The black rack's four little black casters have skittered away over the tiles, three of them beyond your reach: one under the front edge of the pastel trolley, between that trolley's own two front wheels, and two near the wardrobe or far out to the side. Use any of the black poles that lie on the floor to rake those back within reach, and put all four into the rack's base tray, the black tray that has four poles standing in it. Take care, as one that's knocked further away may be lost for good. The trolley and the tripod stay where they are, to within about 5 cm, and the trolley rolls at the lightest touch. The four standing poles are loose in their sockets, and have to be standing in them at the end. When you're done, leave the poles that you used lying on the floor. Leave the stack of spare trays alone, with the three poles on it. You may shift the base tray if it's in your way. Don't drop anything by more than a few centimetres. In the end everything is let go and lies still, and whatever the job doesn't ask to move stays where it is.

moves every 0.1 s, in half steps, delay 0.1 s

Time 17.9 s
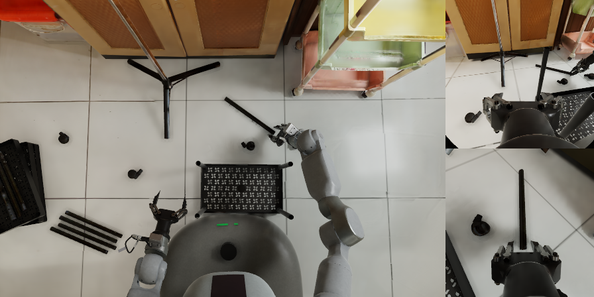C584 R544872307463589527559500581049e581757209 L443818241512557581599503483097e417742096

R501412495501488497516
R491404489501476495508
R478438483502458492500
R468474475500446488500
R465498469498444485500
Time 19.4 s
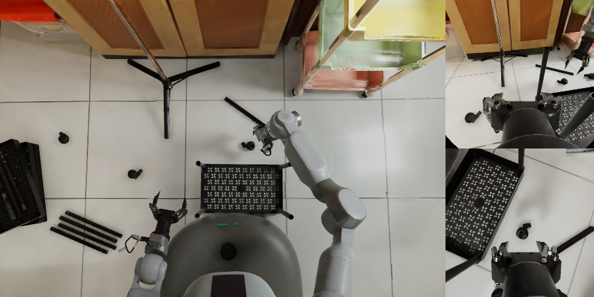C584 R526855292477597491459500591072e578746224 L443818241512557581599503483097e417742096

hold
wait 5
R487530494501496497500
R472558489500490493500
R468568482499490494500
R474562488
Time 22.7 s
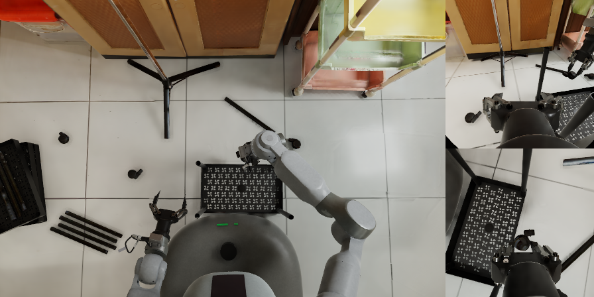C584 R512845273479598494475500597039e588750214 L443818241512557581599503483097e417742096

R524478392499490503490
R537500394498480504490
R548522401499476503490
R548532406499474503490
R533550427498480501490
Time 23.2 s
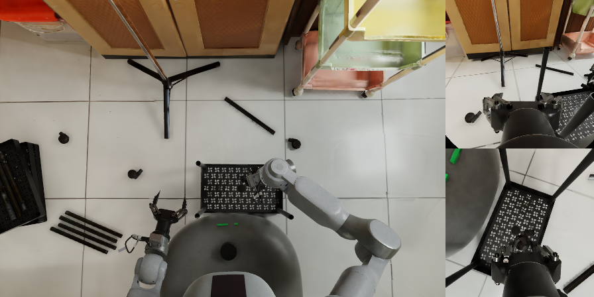C584 R518843248476597491462499593039e603749201 L443818241512557581599503483097e417742096

R520568451497488499490
R502576473
R496576486e470536485
R490574495e464538487
R486574499
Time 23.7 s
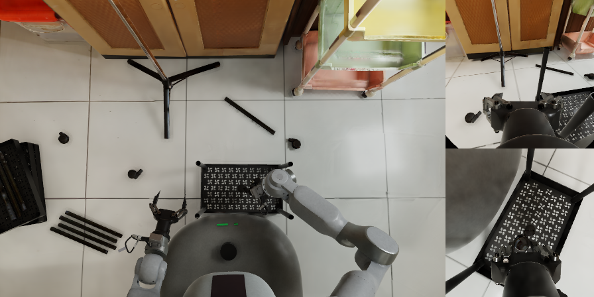C584 R521859239477597488454500589039e603752195 L443818241512557581599503483097e417742096

R489562502
R495554496
R500530496
R500512496
hold
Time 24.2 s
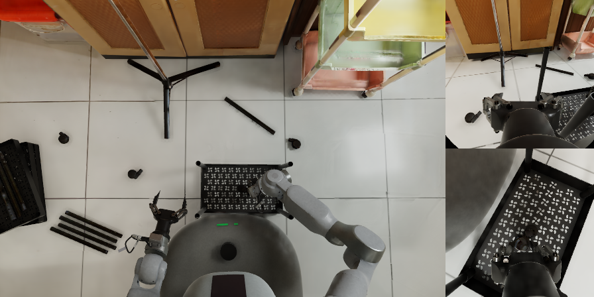C584 R519871240477597488455500589039e597757195 L443818241512557581599503483097e417742096

hold
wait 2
R500500500500500500534
R500496500500500500534
R506462499500500500530
R512428497500500500512
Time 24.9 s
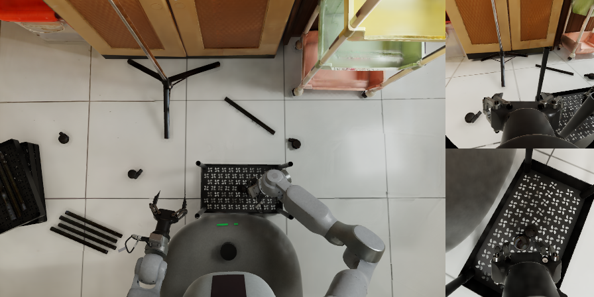C584 R519870239477597488455501589065e598756194 L443818241512557581599503483097e417742096

R522404505504502502500
R530396508504506502500
R563412509501522509500
R591428515501538513500
R628456514499552514500e583444397
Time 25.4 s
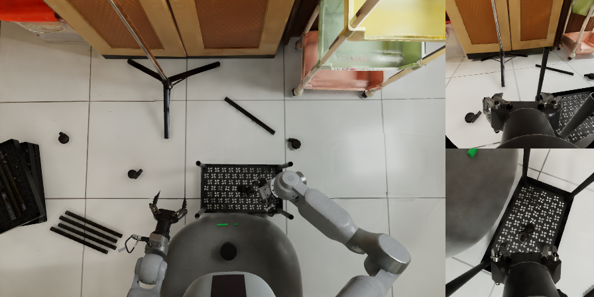C584 R527849239470595490465499594072e611747188 L443818241512557581599503483097e417742096

R634468517500556516500e571442392
R640474523500558516500
R640472531501556513500
R638482543499548510500
R632488556501542509500
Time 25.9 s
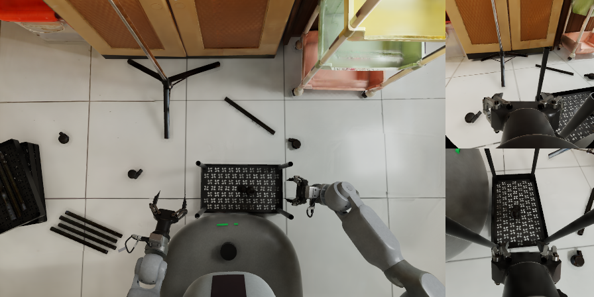C584 R557842243454589507513499599072e626734168 L443818241512557581599503483097e417742096

R605502586501528502500
R582518602498512497500e468552540
R550526622501504497500e448576569
R535538621501504497500
R524546614499502498500
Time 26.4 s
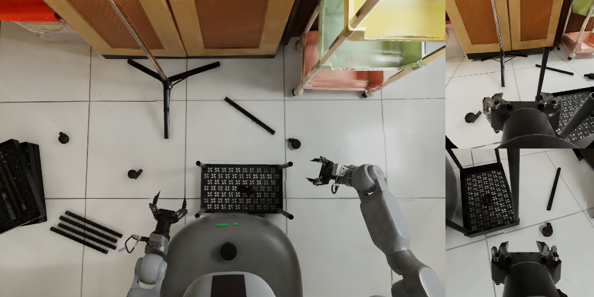C584 R579845266456589514528499596072e622738174 L443818241512557581599503483097e417742096

R521554604496500498500
R515550580
R508538560
R504522526
R501508509
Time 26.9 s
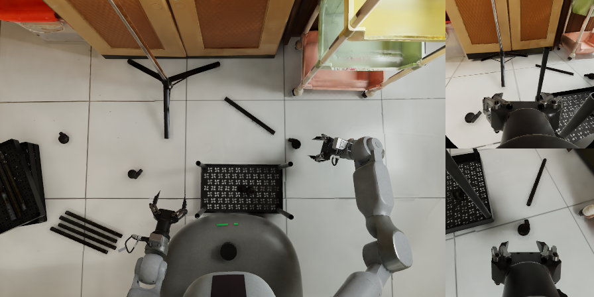C584 R583855287458590513528499596072e608747196 L443818241512557581599503483097e417742096

hold
hold
hold
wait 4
R473522509
R444544520499504498500
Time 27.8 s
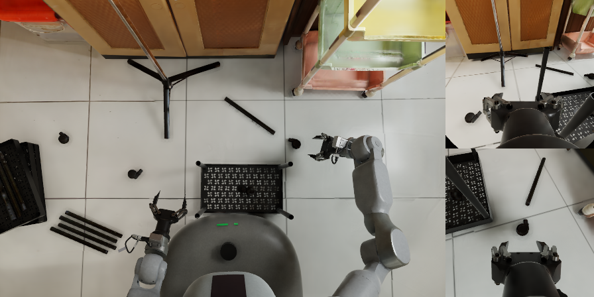C584 R583857288458590513528500596072e606748198 L443818241512557581599503483097e417742096

R434556519
R447558513
R469558507
R474554504
R487532501
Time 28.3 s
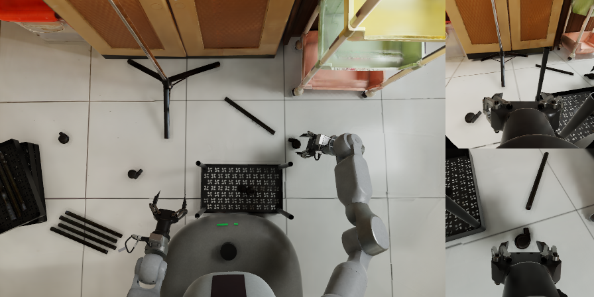C584 R572870292458590513529500596072e595752205 L443818241512557581599503483097e417742096

R496512500
hold
hold
hold
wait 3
R500500500500500500460
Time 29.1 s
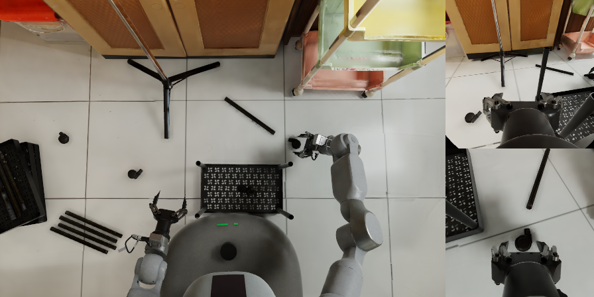C584 R571872292458590513530500595072e591753208 L443818241512557581599503483097e417742096

R500500500500500500460
R500500500500500500460
R500500500500500500460
R500500500500500500460
R500500500500500500460
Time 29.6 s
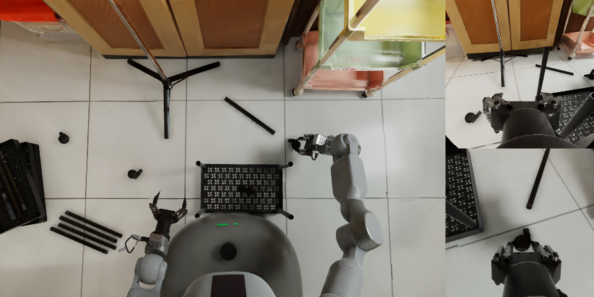C584 R571872292458590513530500595045e592753207 L443818241512557581599503483097e417742096

R509462488
R515424475501498502490
R523412442505496504490
R522420417506494506490
R519446388503492505490
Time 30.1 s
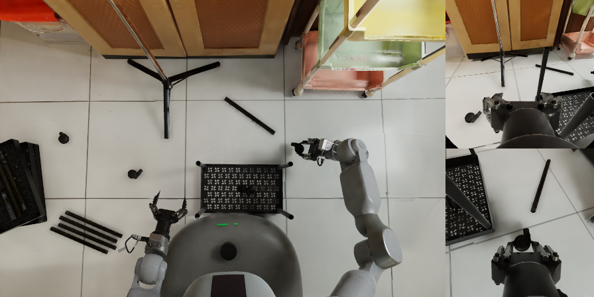C584 R572860283456589513529500596045e605750193 L443818241512557581599503483097e417742096

R516456387503492505490
R513464382503492505490e559462392
R511464382504492507490e552454396
R486468392504484507490
R467476398503474505490
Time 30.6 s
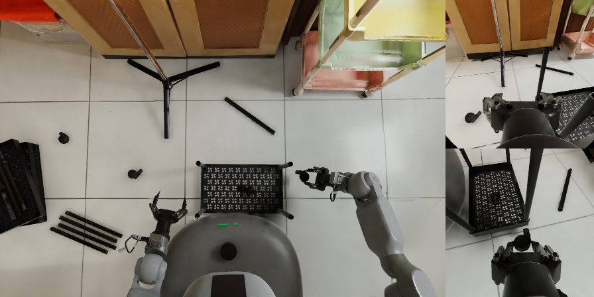C584 R574852253450586511521500598045e621742168 L443818241512557581599503483097e417742096

R428490427501464506490
R408506448499456505490
R388514476500454507490
R384522486499456505490e443568546
R400536492500464504490e438568544
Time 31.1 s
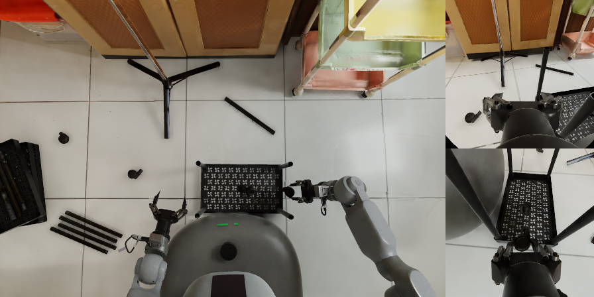C584 R556852238446584493486500599045e620744168 L443818241512557581599503483097e417742096

R409546496499472505490
R441562496497486502490
R460568499
R483564494
R491550496
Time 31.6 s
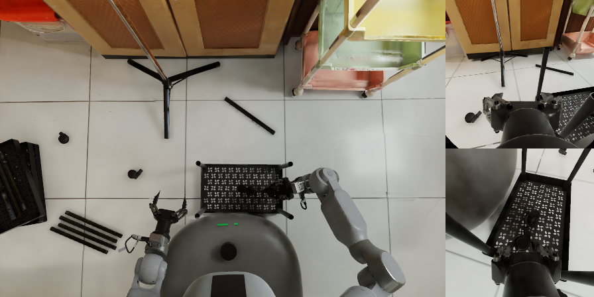C584 R540866238446583484470499595045e607756177 L443818241512557581599503483097e417742096

R497526499
R499508498
hold
hold
R500500500500500500522
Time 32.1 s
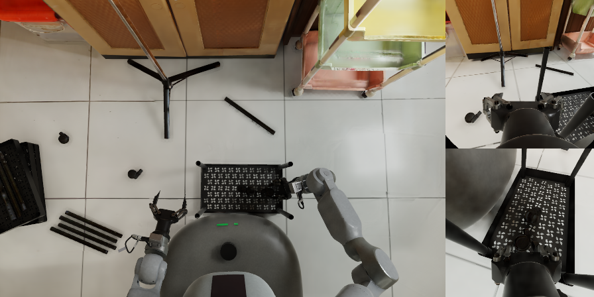C584 R539870238446583484470500595045e604758178 L443818241512557581599503483097e417742096

R500496500500500500522
R506466499500498500519
R515436498500498500506
R537418503502504499500
R551414504502510499500
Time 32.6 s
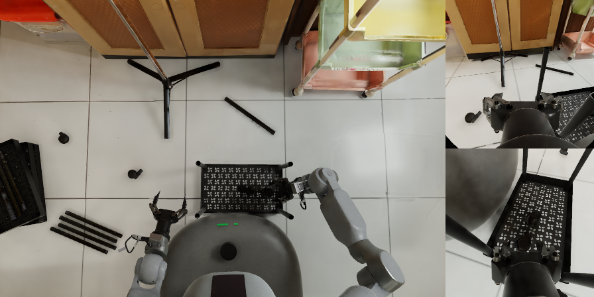C584 R541863237446582483470500595065e608755176 L443818241512557581599503483097e417742096

R582430504501522497500
R603448508502532496500
R621462507501536495500e550444435
R622464509501538495500e543444439
R615464513502538496500
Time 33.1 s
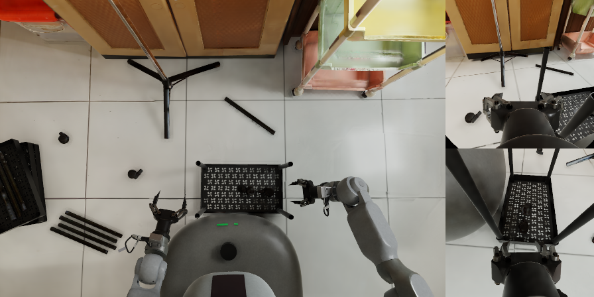C584 R562849238445583497495501600065e621742164 L443818241512557581599503483097e417742096

R611466510501534495500
R591474508500526496500
R570478507501520497500
R537488503501512497500
R516496500
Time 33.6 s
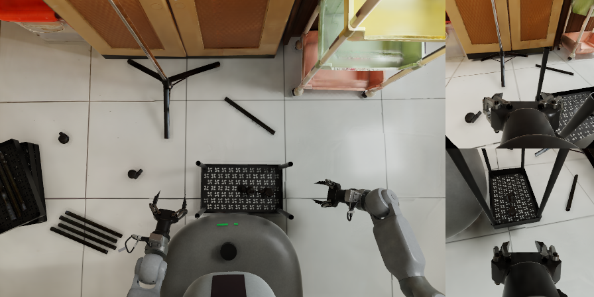C584 R583843240447584511520500598065e628730156 L443818241512557581599503483097e417742096

R499496503
R499496503
R499496503
R498496501
hold
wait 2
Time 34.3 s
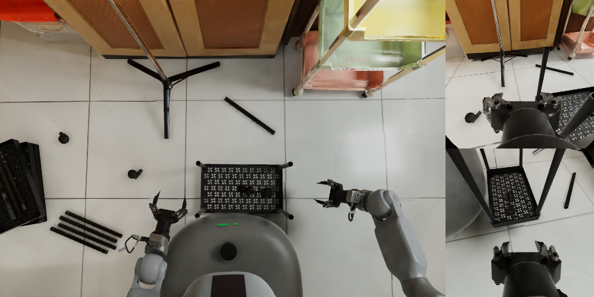C584 R584843240448585511521500598065e629729155 L443818241512557581599503483097e418742096

hold
L472518477493484497468
L444534454489466493468
L424550436485456490477e529474471
L416554429482452490494e518476480
L416556427480452491500
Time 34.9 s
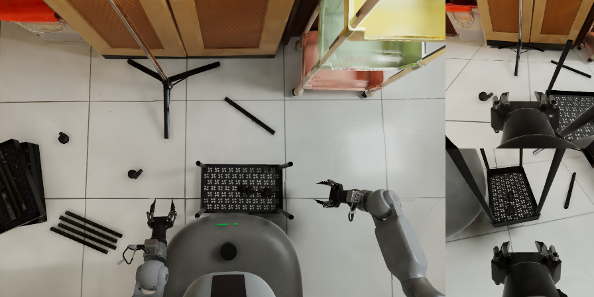C584 R584843240448585511521500598065e629729155 L431824232496563577600496508065e424739092

L417554428482450490500
L415554428483450491500e526498493
L414556426481450492500e505502501
L417554428483452491500
L416552429482450490500
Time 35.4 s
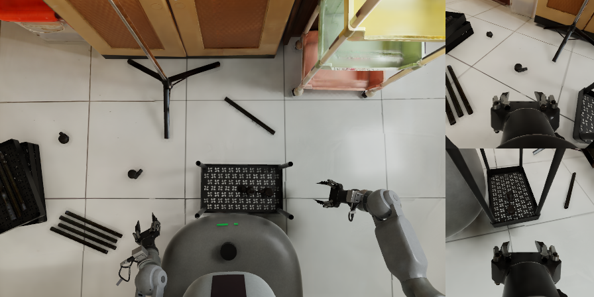C584 R584843240448585511521500598065e629729155 L409838213471576558585493552065e432738090

L413552429482450490500e511524514
L412550431483450491500e491528520
L416550434484454493500
L421548438486454492500
L436540448487464494500e479526524
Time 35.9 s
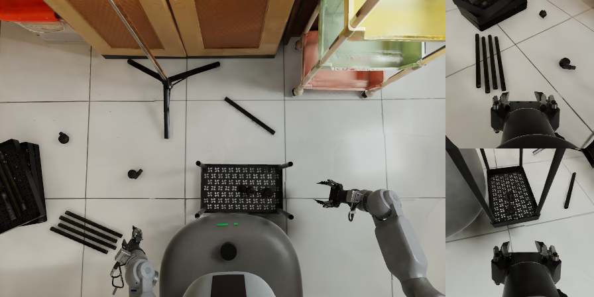C584 R584843240448585511521500598065e629729155 L388852195459586529553497585065e437745094

L450530460490472495500e455514518
L473516479495488499500
L491504496
hold
hold
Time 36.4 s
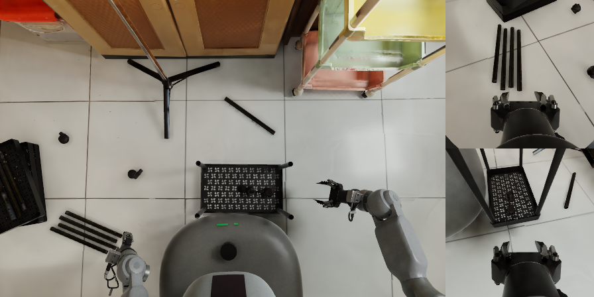C584 R584843240448585511521500598065e629729155 L380857189458589518539500592065e432748098

hold
L485520507500500500467
L472540512500502500467
L464550514500500500477e435512527
L464550510499500498493e426508528
L474546507
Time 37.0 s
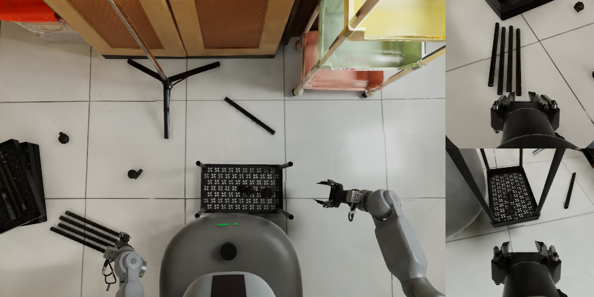C584 R584843240448585511521500598065e629729155 L375864192458589519539499592033e426751101

L481542504
L486538504
L484534505e464506522
L491522501e469500514
L497508499
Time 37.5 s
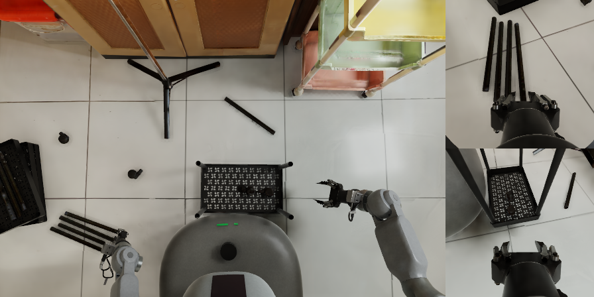C584 R584843240448585511521500598065e629729155 L370873193458589518540500592032e418753107

L504502500
hold
hold
L503502501500500500468
L503502501500500500468
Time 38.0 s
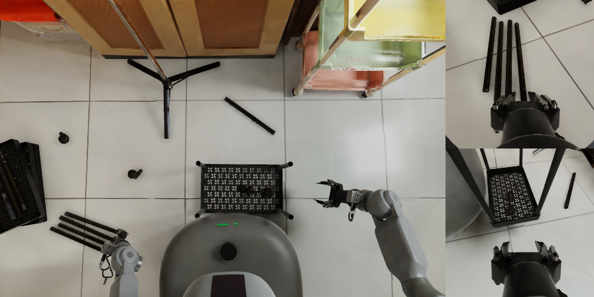C584 R584843240448585511521500598065e629729155 L370873193458589518540500592026e417753107

L500500500500500500480
L500500500500500500483
L500500500500500500483
L499500498500500500483
L500464500
L500428500
L478410522499508505490
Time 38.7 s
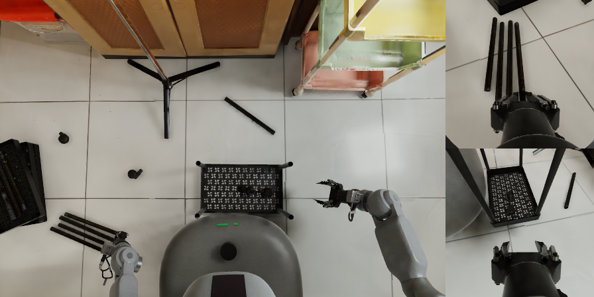C584 R584843240448585511521500598065e629729155 L370869192459589517540501592018e415752107

L459408541495516510490
L431430564490526515490e426486528
L417456575485534518490e410492552
L407468579482536520490
L409474573482536520490
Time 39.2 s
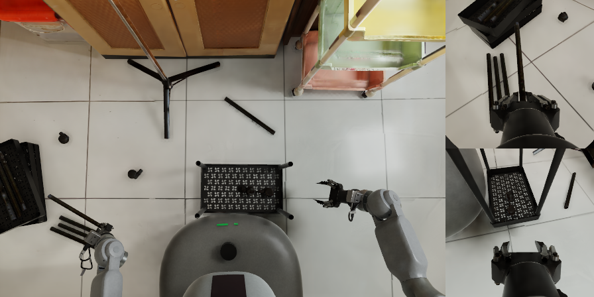C584 R584843240448585511521500598065e629729155 L356852205452586518557515581018e401747111

L406478573483536522490
L407484574482536520490e406466580
L407490574482534520490e406460589
L403492575480536521490
L407502570480536521490
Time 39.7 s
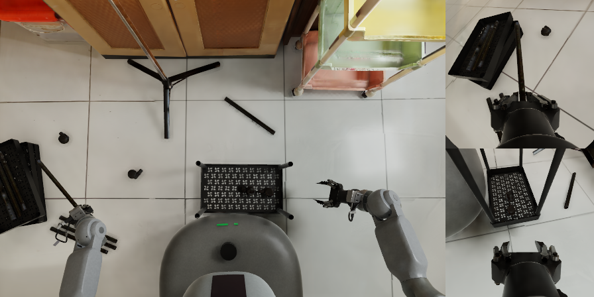C584 R584843240448585511521500598065e629729155 L332847226444579523575538554018e379741131

L405504571482534520490
L405512571482532520490e461480598
L401512571480532521490e472486601
L403512568480532521490
L407514563482530520490
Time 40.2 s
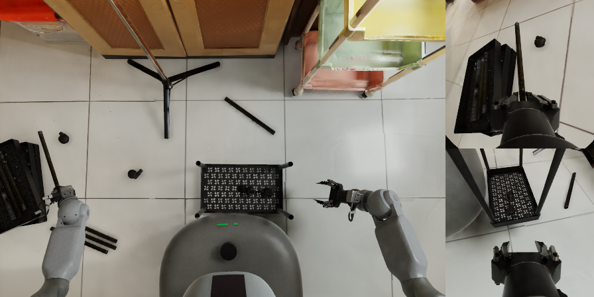C584 R584843240448585511521500598065e629729155 L310849247439573531579558521018e370737154

L422512549486522515490
L438510533488516512490
L466506513494508506490
L486502499
hold
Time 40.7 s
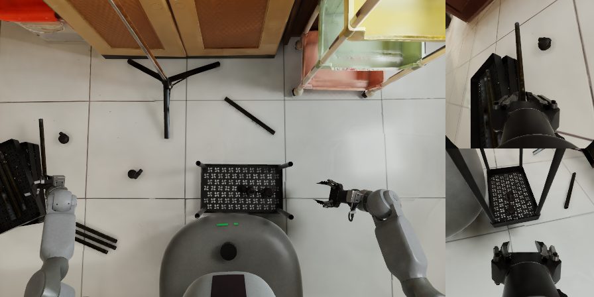C584 R584843240448585511521500598065e629729155 L296851257437570534575567503018e371740168

hold
hold
L508530493493500500490
L514560485487498498490
L511566484486508499490
L495550487488520500490
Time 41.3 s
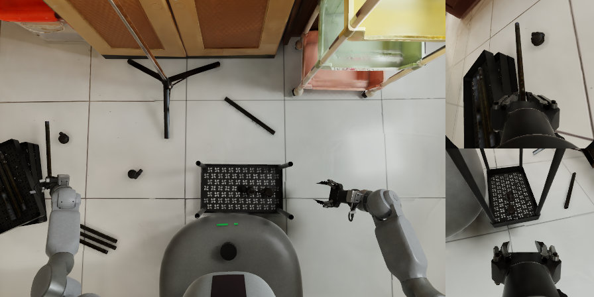C584 R584843240448585511521500598065e629729155 L299859256438572531575566498018e374743171

L499522494494532501490
L514506501497542502490
L532502502498548501490
L542502500499548498490
L549504492499548498490
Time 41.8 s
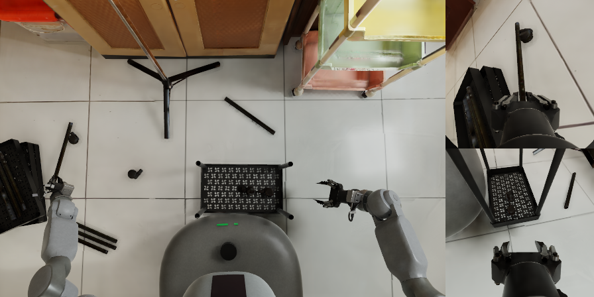C584 R584843240448585511521500598065e629729155 L304863257451573548569566471018e372740170

L551502488497548499490
L558504477497548499490
L561502470499548498490
L556506464497542499490
L548504464497536499490
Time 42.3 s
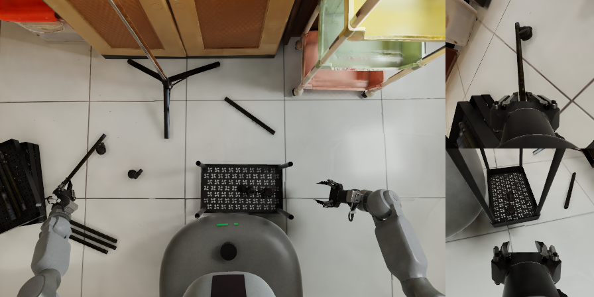C584 R584843240448585511521500598065e629729155 L318864253477574564551565443018e367734164

L527502479499520498490
L505502490
hold
hold
hold
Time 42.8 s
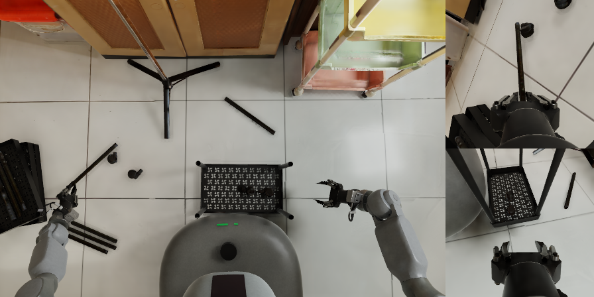C584 R584843240448585511521500598065e629729155 L323864249486574566544564437018e366731162

L494460506
L487420510
L489428502496480481490
L510466485491464461490
L520498472489458455490
L509508469488456456490
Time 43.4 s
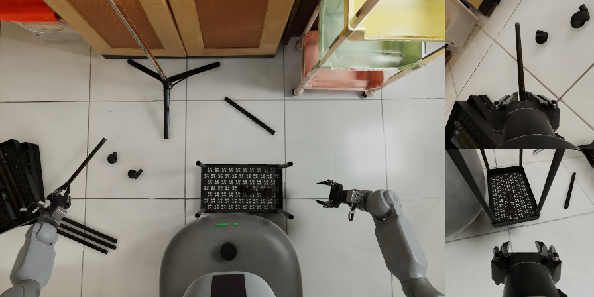C584 R584843240448585511521500598065e629729155 L321853247488580559566551445018e360719161

L512516465487456454490
L504514467488454456490
L501522467489454458490
L501528467489454458490
L496554477492468472490
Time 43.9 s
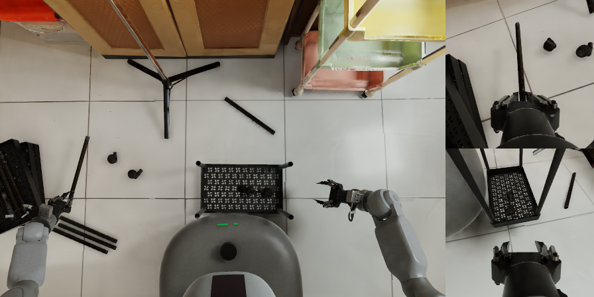C584 R584843240448585511521500598065e629729155 L325858238502588547596511475018e362722161

L489576490497484488490
L493572492498492497490
L485550495
L483520499
L491506496
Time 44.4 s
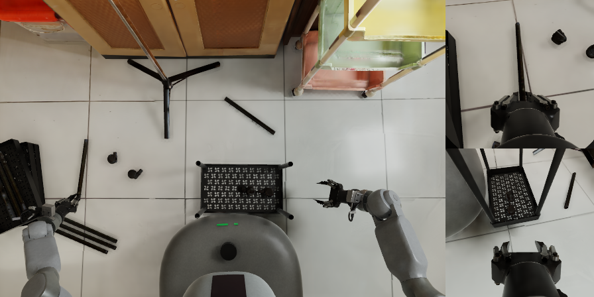C584 R584843240448585511521500598065e629729155 L326873236506589545599501486018e370738166

L492498498
hold
hold
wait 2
L500498500500500500540
L500494500500500500540
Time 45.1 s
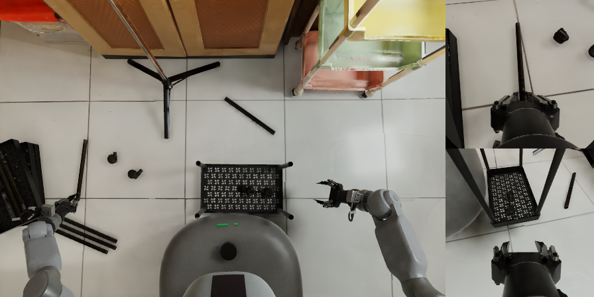C584 R584843240448585511521500598065e629729155 L325873236505589545599501486020e370738166

L500460496500500500540
L500428493502500499530
L522410513501504497516
L554414531500506496508
L590444560501508497500
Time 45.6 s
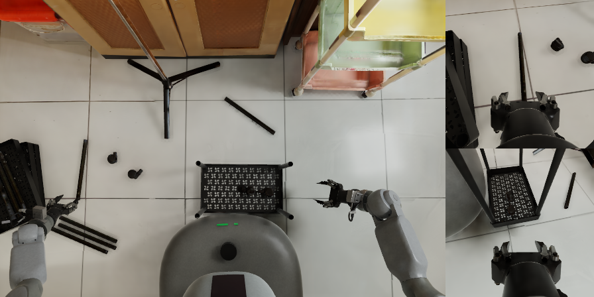C584 R584843240448585511521500598065e629729155 L324858236505589545599502486071e363725160

L609476577499508498500
L625496588500510496500
L611494592501510497500
L605502589502508496500
L602508584501508497500
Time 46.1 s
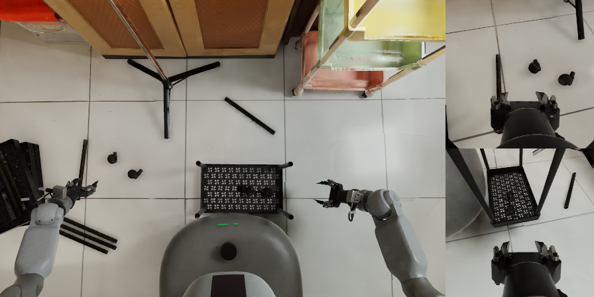C584 R584843240448585511521500598065e629729155 L348853255508590543598501479072e361721162

L582510563499506498500
L561506552e519540516
L528504523
L512498512
L498498504
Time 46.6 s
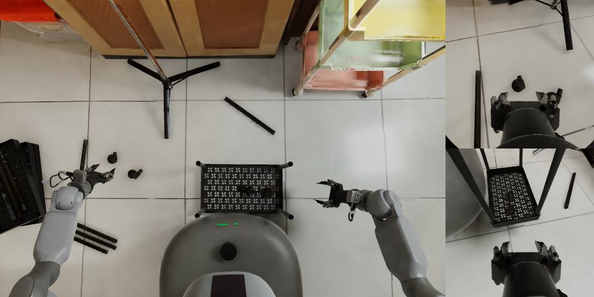C584 R584843240448585511521500598065e629729155 L364856267511590543597500476072e366730166

hold
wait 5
L502524522500492500500
L505550544500482500500
L509560542500484500500
L500558528498492501500
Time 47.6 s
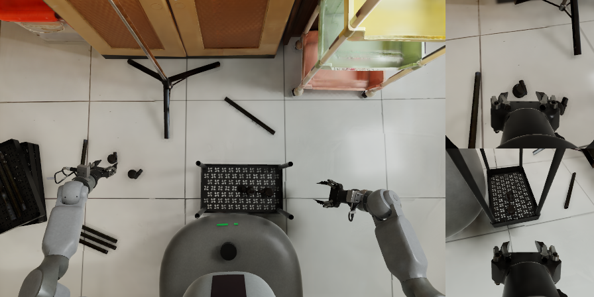C584 R584843240448585511521500598065e629729155 L365861274508589544599500483072e370737170

L495552522
L498550520
L495530508
L495512499
L495500499
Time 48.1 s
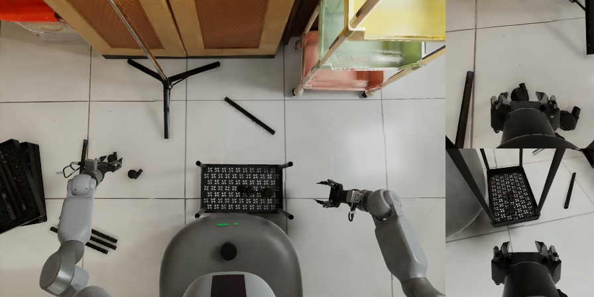C584 R584843240448585511521500598065e629729155 L365872278506590544599500486072e378746178

hold
hold
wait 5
L500500500502500499460
L500500500502500499460
L498502497500498500460
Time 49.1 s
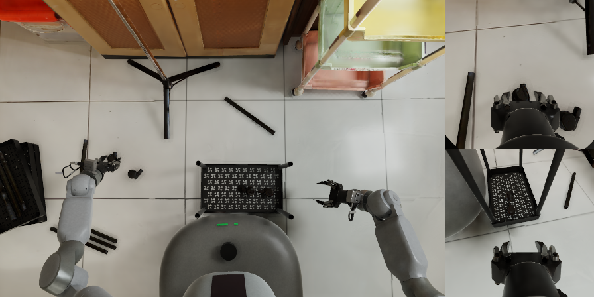C584 R584843240448585511521500598065e629729155 L365872279507589544599500485052e378746178

L498502497500498500460
L499502498500500500460
L499502498500500500460
L528468488500508500490
L556434480500518500490
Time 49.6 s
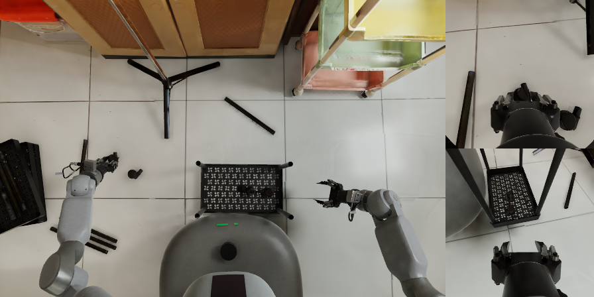C584 R584843240448585511521500598065e629729155 L365871277506590544599500485042e377745177

L593420479502532499490
L621424476503542498490
L633448462502548496490
L638462457502552496490
L635470454502554496490
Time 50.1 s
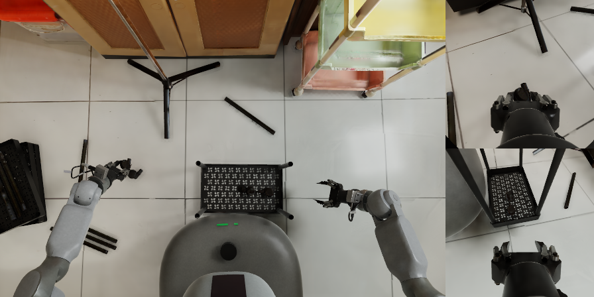C584 R584843240448585511521500598065e629729155 L388855270520589540589501455042e367732169

L634470455502554496490
L632470456501552497490
L634468459502552496490
L633466457502552496490
L629468455502554496490
